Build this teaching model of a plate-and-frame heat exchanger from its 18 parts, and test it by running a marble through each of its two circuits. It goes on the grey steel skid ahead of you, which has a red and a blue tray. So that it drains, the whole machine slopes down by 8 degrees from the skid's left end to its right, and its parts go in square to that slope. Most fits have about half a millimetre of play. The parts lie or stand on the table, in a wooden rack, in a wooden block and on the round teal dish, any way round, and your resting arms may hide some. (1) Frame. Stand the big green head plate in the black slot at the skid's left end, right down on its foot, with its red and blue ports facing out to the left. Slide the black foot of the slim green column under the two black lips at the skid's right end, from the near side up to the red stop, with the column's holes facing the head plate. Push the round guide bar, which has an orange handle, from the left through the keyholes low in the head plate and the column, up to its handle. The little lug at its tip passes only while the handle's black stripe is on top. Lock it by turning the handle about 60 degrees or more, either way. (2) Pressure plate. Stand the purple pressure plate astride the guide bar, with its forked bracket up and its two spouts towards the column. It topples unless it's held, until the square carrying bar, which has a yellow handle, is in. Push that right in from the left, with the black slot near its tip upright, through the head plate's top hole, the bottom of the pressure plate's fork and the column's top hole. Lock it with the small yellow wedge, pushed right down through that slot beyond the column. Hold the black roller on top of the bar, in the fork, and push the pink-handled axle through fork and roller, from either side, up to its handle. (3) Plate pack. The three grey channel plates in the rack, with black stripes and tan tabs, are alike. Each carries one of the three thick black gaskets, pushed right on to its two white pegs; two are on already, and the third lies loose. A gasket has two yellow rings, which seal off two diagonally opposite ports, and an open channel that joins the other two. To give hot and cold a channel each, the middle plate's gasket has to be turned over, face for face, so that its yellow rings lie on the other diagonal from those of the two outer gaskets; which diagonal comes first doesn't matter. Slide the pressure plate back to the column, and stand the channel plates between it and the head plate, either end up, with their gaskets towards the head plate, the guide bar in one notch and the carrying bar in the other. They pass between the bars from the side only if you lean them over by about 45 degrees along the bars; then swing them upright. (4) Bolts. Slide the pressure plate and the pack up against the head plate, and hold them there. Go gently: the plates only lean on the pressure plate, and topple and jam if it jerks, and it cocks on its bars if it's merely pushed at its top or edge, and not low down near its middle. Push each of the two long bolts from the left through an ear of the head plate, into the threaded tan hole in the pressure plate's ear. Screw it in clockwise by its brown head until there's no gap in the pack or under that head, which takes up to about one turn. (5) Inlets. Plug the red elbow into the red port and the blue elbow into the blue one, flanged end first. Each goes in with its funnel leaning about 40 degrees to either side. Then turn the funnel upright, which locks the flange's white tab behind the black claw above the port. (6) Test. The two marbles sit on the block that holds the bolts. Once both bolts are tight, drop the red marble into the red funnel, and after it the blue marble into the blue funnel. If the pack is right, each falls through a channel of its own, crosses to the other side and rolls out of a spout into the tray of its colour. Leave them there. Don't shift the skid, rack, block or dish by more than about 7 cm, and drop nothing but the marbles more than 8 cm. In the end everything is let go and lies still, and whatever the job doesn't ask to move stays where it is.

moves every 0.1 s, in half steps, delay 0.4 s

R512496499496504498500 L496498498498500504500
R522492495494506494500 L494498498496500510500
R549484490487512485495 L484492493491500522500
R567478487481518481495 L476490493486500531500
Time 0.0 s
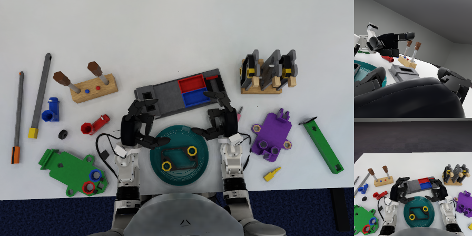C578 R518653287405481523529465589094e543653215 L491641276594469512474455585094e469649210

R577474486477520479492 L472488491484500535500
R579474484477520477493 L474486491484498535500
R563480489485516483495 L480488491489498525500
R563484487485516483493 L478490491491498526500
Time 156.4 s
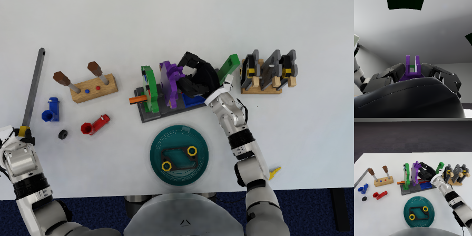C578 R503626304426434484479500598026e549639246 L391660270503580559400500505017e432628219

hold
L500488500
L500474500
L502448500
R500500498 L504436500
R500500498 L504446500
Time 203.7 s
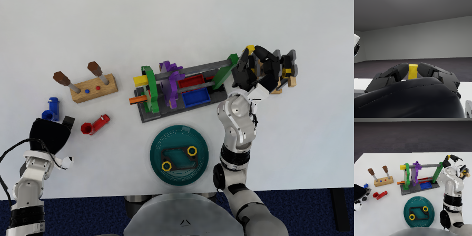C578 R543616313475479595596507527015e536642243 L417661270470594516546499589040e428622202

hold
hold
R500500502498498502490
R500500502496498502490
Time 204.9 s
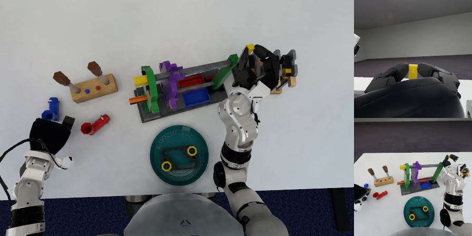C578 R543616313474483595596509528015e536642244 L417661270470594516546499589040e428622202

R494520502
R496518500
R496516500
R496518500
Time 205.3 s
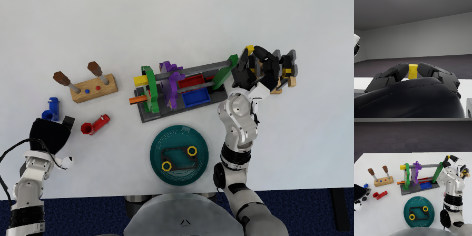C578 R543617313474482595595509528015e536642243 L417661270470594516546499589040e428622202

R496518500
R496512500e500504494 Le500500500
R496512502
R496512502
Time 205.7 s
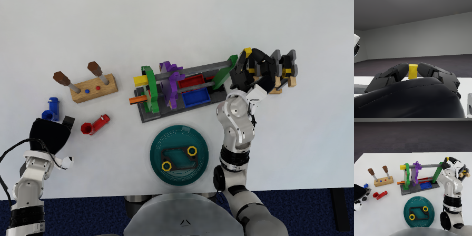C578 R543620313474482595595509528015e536643242 L417661270470594516546499589040e428622202

R498512500
R498506500
R498506500
R498506500
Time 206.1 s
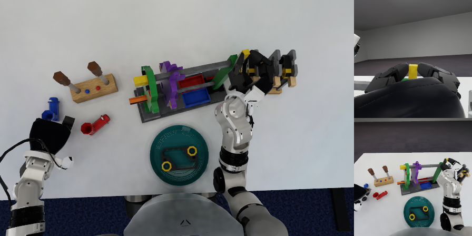C578 R542621313473482595595509529015e536644241 L417661270470594516546499589040e428622202

R498506500
R498506500
R500504500
R500504500
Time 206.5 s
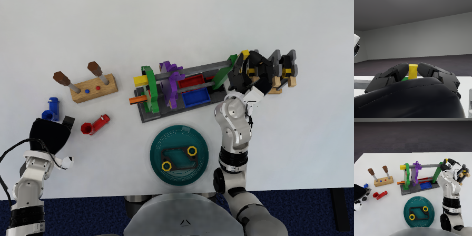C578 R542622313474482595595509528015e536644240 L417661270470594516546499589040e428622202

R500504500
R500504500
hold
hold
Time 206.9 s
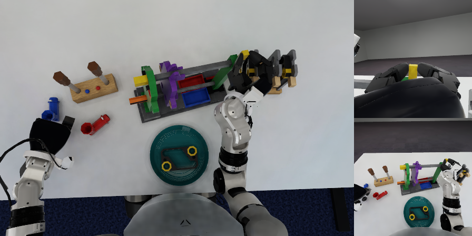C578 R542622313474482595595509528015e536645240 L417661270470594516546499589040e428622202

hold
hold
hold
R500500500
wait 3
R500498500502500500523
R500498500502500500523
R500498500500500500517
R500490500504500500511
R500488500506500500509
R500488500506500502507
R500490500504500500506
R500494500502500500506
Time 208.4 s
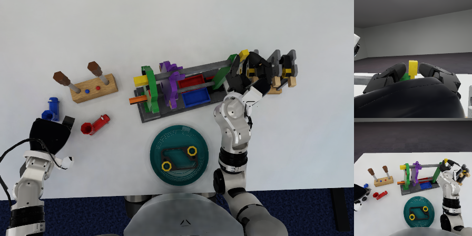C578 R542624313473484595595509529024e536645240 L417661270470594516546499589040e428622202

R500498500500500500505
R500498500500500500505
R500500500500500500505
R500500500500500500505
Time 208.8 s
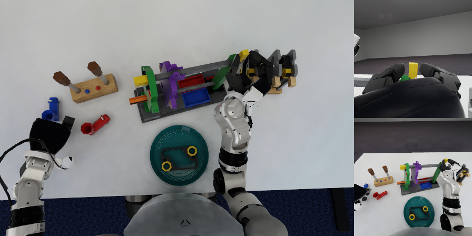C578 R542623313473483595595509528027e536645240 L417661270470594516546499589040e428622202

R500502500500500500505
R500502500500500500505 L498506500
R500502500500500500505 L496514502500496500500
R500502500500500500505 L494524504
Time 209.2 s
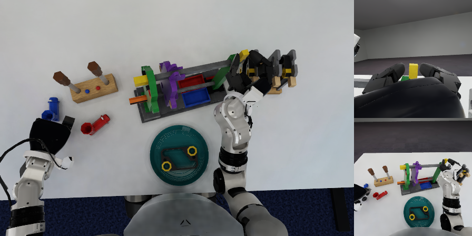C578 R542622313473482595595509529027e536644240 L417661270470594516546499589040e428622203

R500502500500500500505 L496530504500496498500
R500502500500500500505 L494528502498496500500
R500502500498500500505 L498520498
R500502500498500500505 L498518500
R500502500498500500505 L498518500
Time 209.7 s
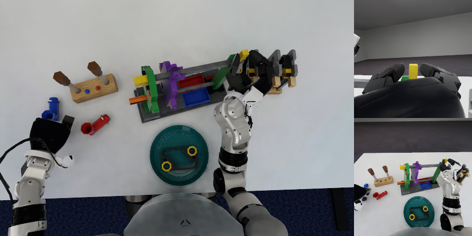C578 R542622313473482595595509528027e536644240 L416663270470594517545499589040e429623203

R500500500500500500505 L498520500
R500500500500500500505 L500520500
R500500500500500500505 L502518500498500498496
L502516500
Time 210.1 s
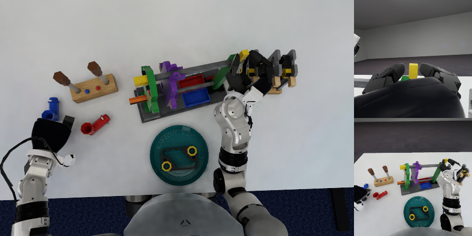C578 R542622313473482595595509529027e536644240 L415666271469594516543499590040e429625205

L502512500498502498478
L504508500500502500479
L506508498498502500485
L506506498500502498494
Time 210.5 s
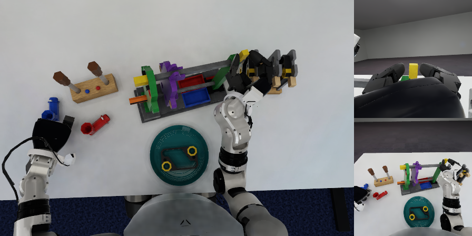C578 R542622313473482595595509529027e536644240 L414668271469594516543499590040e430626206

L506506498498502498494
L506506498498502498494
L504506496498500500483
L504506496
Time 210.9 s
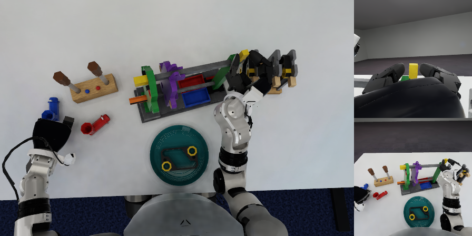C578 R542622313473482595595509529027e536644240 L414668271469594516543499590028e430626206

L504504498
L504504498
L504504498
L504504498
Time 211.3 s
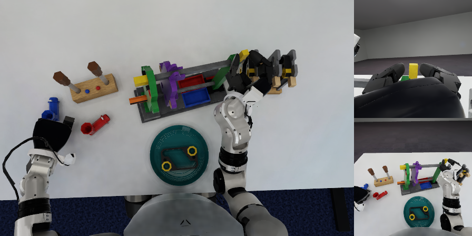C578 R542622313473482595595509529027e536644240 L414668271469594516543499590028e430626206

L504504498
L504504498
L504504498
L504504498
L504504498
L504504498
L504504498
L504504498
L504504498
L504504498
L504504498
L504504498
L504498498
L504490498
L504472498
L500456498
L496440506
L496434510506500500490
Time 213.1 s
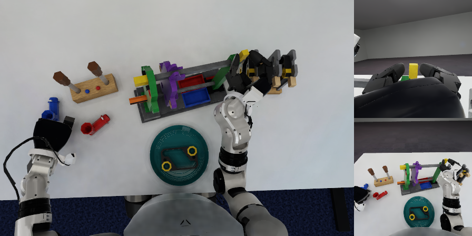C578 R542622313473482595595509529027e536644240 L414668271469594516543500590028e429625206

L498444510506500498490
L498456508506500498490
L498470508
L496480508
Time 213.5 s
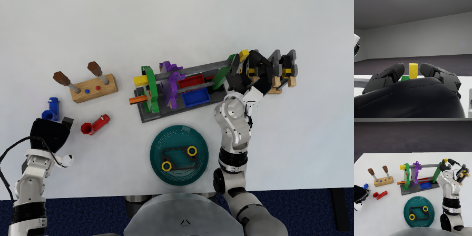C578 R542622313473482595595509529027e536644240 L415663270469594513544502590028e428623204

L496484506
L494486506
L496484506
L494484508
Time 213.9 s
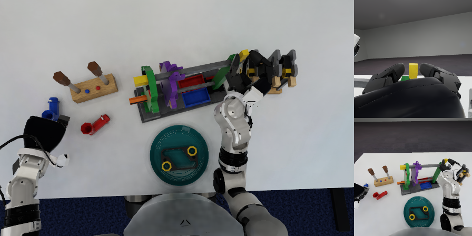C578 R542622313473482595595509529027e536644240 L415659270470595514544501590028e427621203

L496488506
L498494504
L498496502
hold
hold
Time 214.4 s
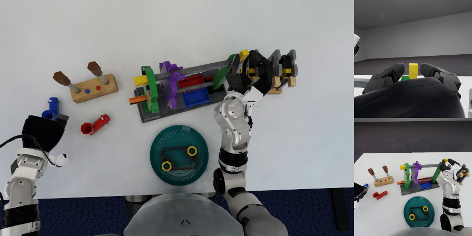C578 R542622313473482595595509529027e536645240 L415657271470594515544500590028e427620203

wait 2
R502500492 L510492504
R505502484 L518484509500504502490
R507502470 L537466518500508502490
R510502460504498498500 L549454522500510500490
R508498466 L543462518500508500490
R503498470504494492500 L543462516498510500490
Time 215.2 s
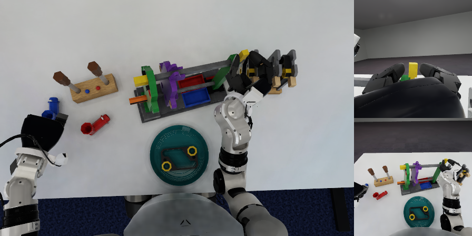C578 R542623312474483595596509528027e536645239 L416656271470594516544499590028e427620204

R501500472503490486500 L549456520498512500490
R501504472503490484500 L547458520498512498490
R501502474503488480500 L549460516498514498490
R501506476503486474500 L553460515496516498490
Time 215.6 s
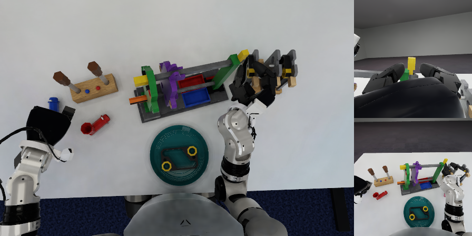C578 R544624307474483595596507528028e538648234 L423649275470594517549500587028e427619206

R503504478503486474500 L549460514496516498490
R505504480505488474500 L551462515496516496490
R507502478507488472500 L553460515496518496490
R507504480507490474500 L549464512496518498490
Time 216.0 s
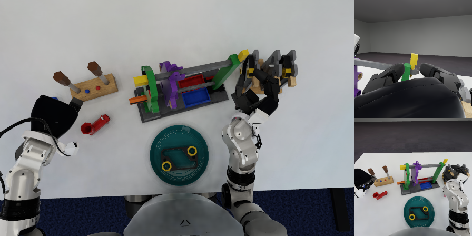C578 R545626302466486593594497534028e542650230 L431640279472594520556499583028e426617210

R507502480507490472500 L547464512496520498490
R507502480507490470500 L551462513496522496490
R509502482507492472500 L547466512496522496490
R509502484507492472500 L547468512494522498490
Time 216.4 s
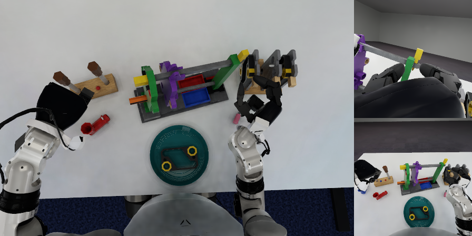C578 R545628298456492589589481542028e550650224 L440631283476594524564497577028e425615216

R511504483507492470500 L551466515494524498490
R511504485505494472500 L547470512494522496490
R511506487505494470500 L551476513494524496490
R513506487508494468500 L555474515496526498490
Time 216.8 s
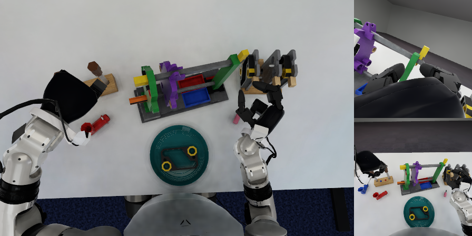C578 R545630295447498585580465549028e557649218 L450621286481594529575495566028e426612224

R515506487507496470500 L553476515496524498490
R515506487507496470500 L555482517494524500490
R515508487508496466500 L563484521494524502490
R515506489506496468500 L559488519496522504490
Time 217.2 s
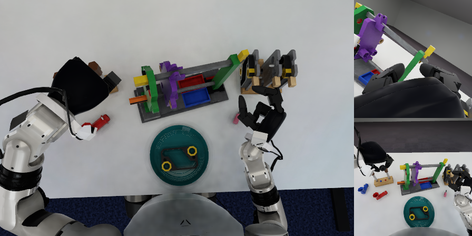C578 R546631293443505582571452552028e562648215 L459614288487594532583493555028e428609231

R513506489508496468500 L559496521494518506490
R515508489508496466500 L567500523494518510490
R514508491506496468500 L561502523496516510490
R514506491506496468500 L561510525493512514490
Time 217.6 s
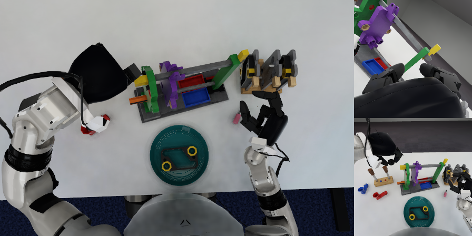C578 R547634290441513580559439554028e566645211 L470608292493594534591492541028e433607240

R514508491508498466500 L565514529493508516490
R514508491508498468500 L561516527493506516490
R516508491508498466500 L559520529493502518490
R516508491508498462500 L563522531493502520490
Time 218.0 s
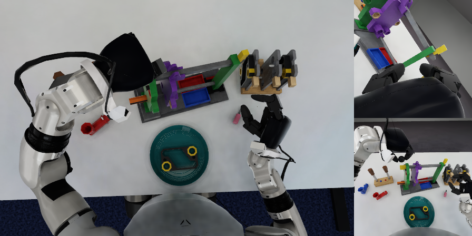C578 R547636288440521577545429554028e570642209 L481607295494595532595496531028e440605249

R516506493506500468500 L551520525495500518490
R516508493508500466500 L533518520495500514490
R516510491508500460500 L527514515497500512490
R516514491508498452500e524472499 L523506511500500510490
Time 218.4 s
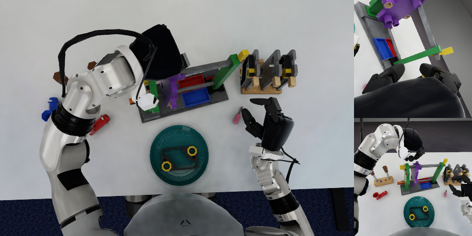C578 R548638287442530576529421554028e572639208 L493609300489595528596504526028e450602255

R516514491506498450500e522472499 L512502507502500508490
R516516491506500452500 L506500502
R518516493506502452500 L506498500
R518516495506502450500 L508496500
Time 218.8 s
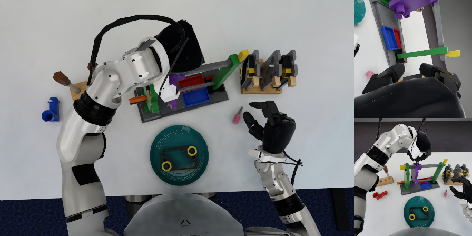C578 R549641285448541575507414551028e575636207 L500612303482595525596511527028e457600258

R518514495506502450500 L508498498
R518516495506502450500 L504498500
R518516495504502450500
R516516495504502450500
